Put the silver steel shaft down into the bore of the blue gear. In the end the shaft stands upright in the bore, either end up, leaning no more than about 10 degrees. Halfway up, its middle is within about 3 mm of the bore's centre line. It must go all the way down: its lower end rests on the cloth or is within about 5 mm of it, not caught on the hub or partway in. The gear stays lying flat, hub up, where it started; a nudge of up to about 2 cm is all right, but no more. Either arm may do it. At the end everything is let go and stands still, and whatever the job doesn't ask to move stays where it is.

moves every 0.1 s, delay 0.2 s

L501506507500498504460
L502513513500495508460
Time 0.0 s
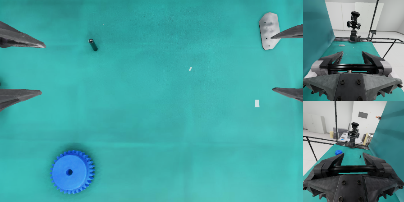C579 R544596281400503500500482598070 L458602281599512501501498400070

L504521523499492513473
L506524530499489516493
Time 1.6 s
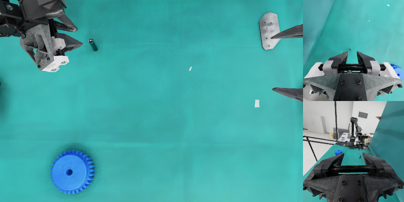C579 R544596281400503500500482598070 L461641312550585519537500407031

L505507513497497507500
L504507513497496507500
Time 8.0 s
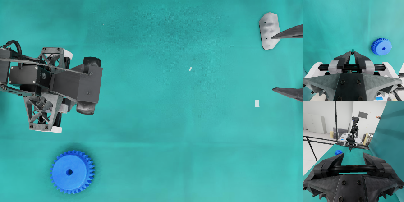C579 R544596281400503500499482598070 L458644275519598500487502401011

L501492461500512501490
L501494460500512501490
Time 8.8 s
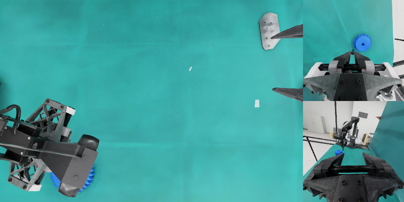C579 R544596281400503500499482598070 L456643250513599495459501409011

L504496486499504500490
L504496489
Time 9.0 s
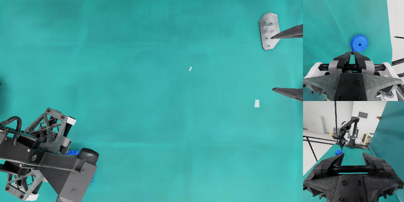C579 R544596281400503500499482598070 L455643247513599495457501410011

L504496489499503499490
L504496489499503499490
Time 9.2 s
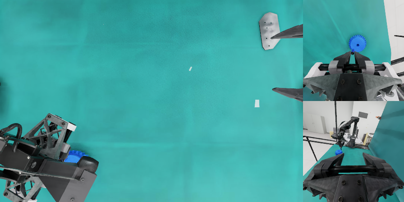C579 R544596281400503500499482598070 L455644246512599495456501410011

L503496488499504499490
L503497488499503499490
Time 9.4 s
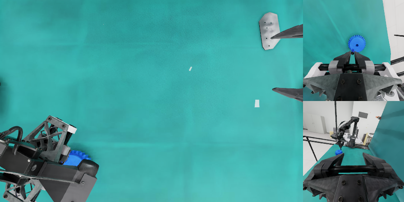C579 R544596281400503500499482598070 L455644245512599495455500411011

L504497488499503499490
L505496491
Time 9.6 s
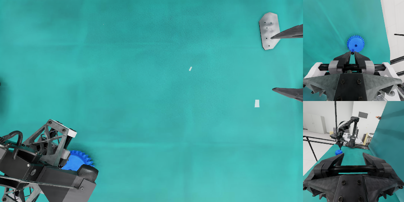C579 R544596281400503500499482598070 L455644243511599494453500412011

L504495494
L505495496
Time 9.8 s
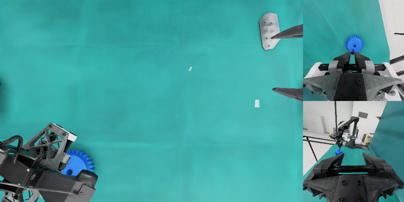C579 R544596281400503500499482598070 L455644242511599494452500412011

L505495497
L505496497
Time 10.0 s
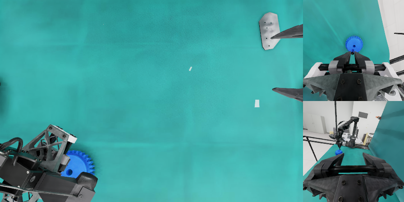C579 R544596281400503500499482598070 L455644242511599494452500412011

L504496497
L503496497
L503497499
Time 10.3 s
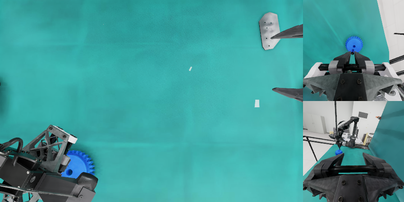C579 R544596281400503500499482598070 L455644241512599494452500412011

L502498500
hold
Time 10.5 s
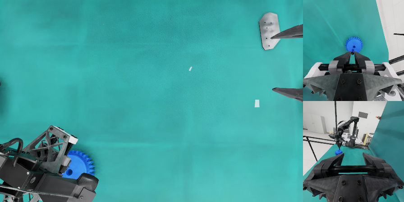C579 R544596281400503500499482598070 L456643241512599493451500413011

hold
hold
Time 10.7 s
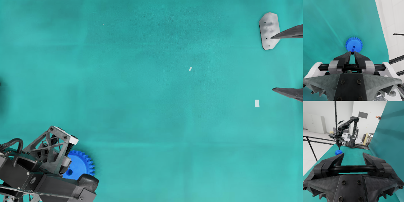C579 R544596281400503500499482598070 L456643241512599493451500413011

L499503498
L499505496500501500490
L499505496
L499507496
L499508497501501501490
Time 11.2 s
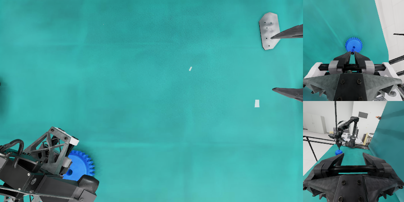C579 R544596281400503500499482598070 L456644240512599493451500413011

L498508498
L498507500
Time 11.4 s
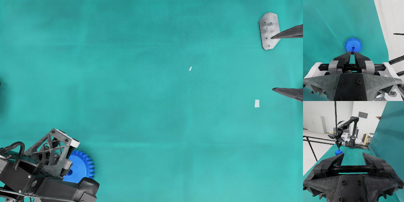C579 R544596281400503500499482598070 L456644239512599493450500413011

L499506500
L498506501
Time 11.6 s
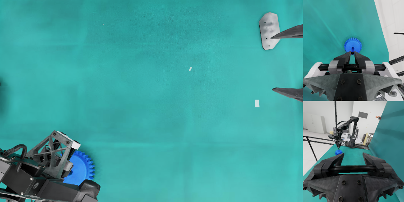C579 R544596281400503500499482598070 L456645239512599493450500414011

L498507502
L497508502
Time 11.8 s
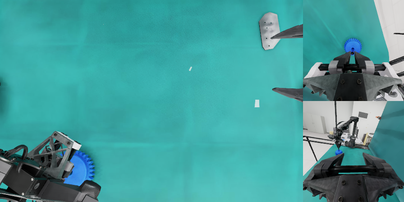C579 R544596281400503500499482598070 L456646239512599493450500414011

L497508502
L496508503
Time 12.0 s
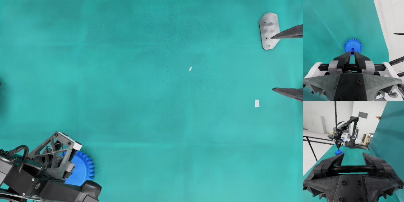C579 R544596281400503500499482598070 L457646239513599493450500414011

L496508503500500500490
L496508503
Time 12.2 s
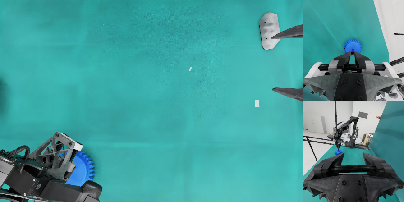C579 R544596281400503500499482598070 L457646238513599493450500414011

L496509502500500498490
L495508502499500496490
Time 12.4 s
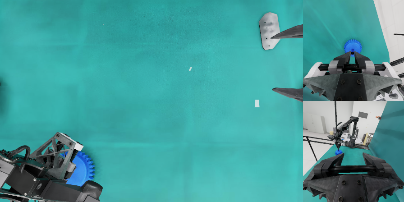C579 R544596281400503500499482598070 L457647238514599492450500414011

L494508503498500493490
L493510504497499492490
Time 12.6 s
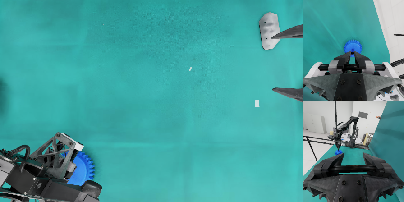C579 R544596281400503500499482598070 L458647238516598491449501414011

L493512504497499492490
L492515504498500493490
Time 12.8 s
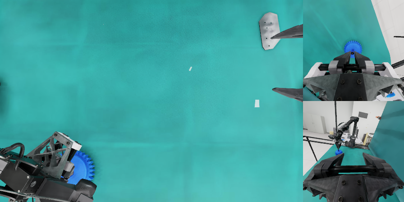C579 R544596281400503500499482598070 L457647238522597489449502414011

L491515504499500496490
L491518505
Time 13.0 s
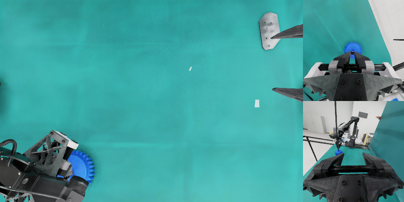C579 R544596281400503500499482598070 L458647238529595486450502414011

L491520505
L490521506502499504490
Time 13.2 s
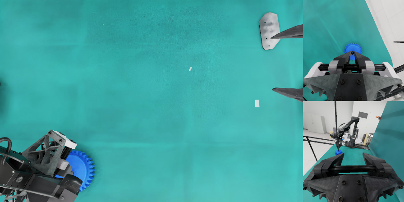C579 R544596281400503500499482598070 L458647238532593484449503414011

L500500500500500500490
L500500500
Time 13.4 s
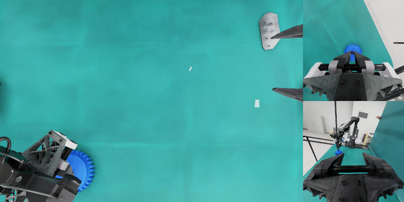C579 R544596281400503500499482598070 L459647237534593483449503414011

L499503501
L499503501
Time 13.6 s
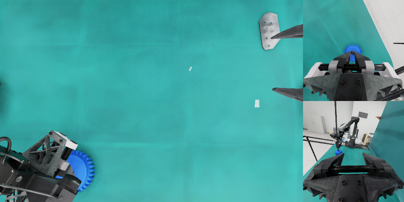C579 R544596281400503500499482598070 L458647237533593484449503414011

L499503501
L498500501
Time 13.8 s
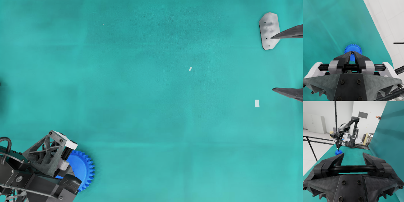C579 R544596281400503500499482598070 L458647237533593484449503414011

L497497501500500500490
L495497503499500499490
L494496503499500498490
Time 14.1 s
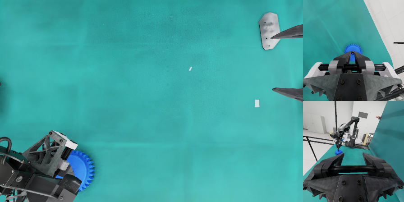C579 R544596281400503500499482598070 L458647237533593484449503414011

L493498504499500497490
L492501505
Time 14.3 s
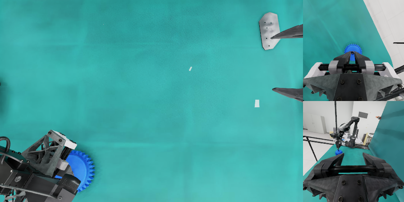C579 R544596281400503500499482598070 L458646237534592483449503414011

L493502504
L494502503
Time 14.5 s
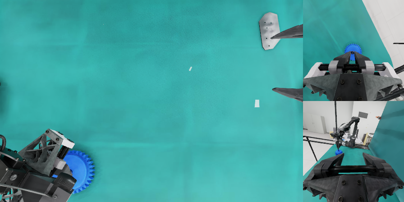C579 R544596281400503500499482598070 L457646238536592483449504414011

L495503503
L496502502
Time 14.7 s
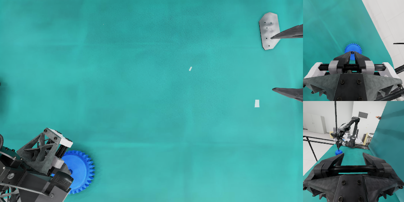C579 R544596281400503500499482598070 L457646238536592483449504414011

L496502502
L496502503
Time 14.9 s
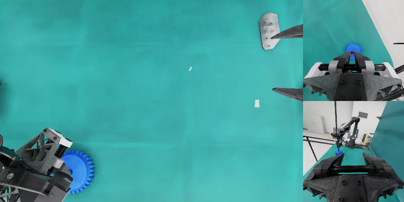C579 R544596281400503500499482598070 L457646238536592482449504414011

L497502502
L498501501
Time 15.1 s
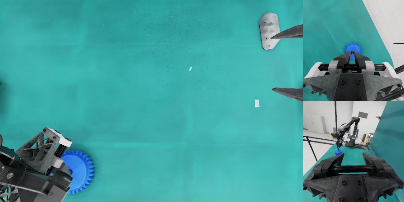C579 R544596281400503500499482598070 L456646238536592483449504414011

hold
hold
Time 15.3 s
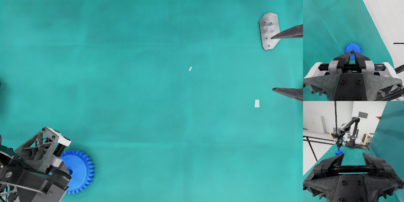C579 R544596281400503500499482598070 L456646239536592483449504414011

hold
hold
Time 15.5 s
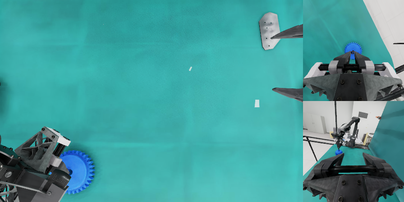C579 R544596281400503500499482598070 L456646239536592483449504414011

L500502500
L500504500
L500505500
L499507500
L499508501
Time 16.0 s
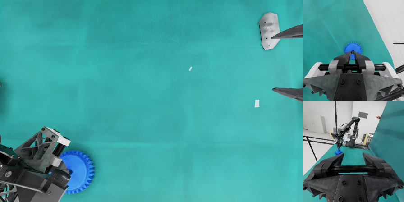C579 R544596281400503500499482598070 L456647239536592482449504414011

L500508501
L500508500499500500490
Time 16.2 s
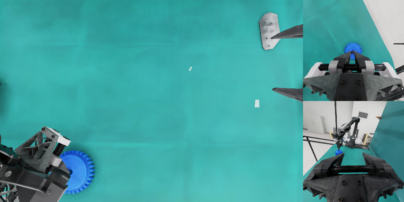C579 R544596281400503500499482598070 L456647239536591482449503414011

L500507500498500499490
L499508501498500498490
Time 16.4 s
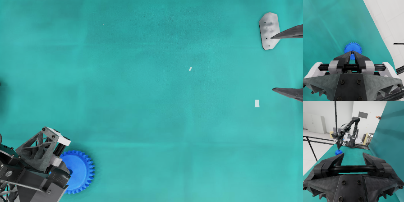C579 R544596281400503500499482598070 L456648238537591482449503414011

L497508502498500497490
L497508503
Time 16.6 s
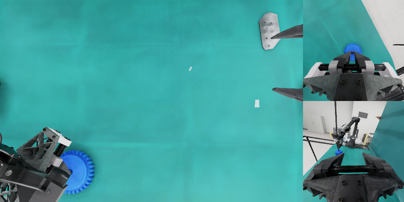C579 R544596281400503500499482598070 L457648238539590480449503414011

L498504502
L499503501
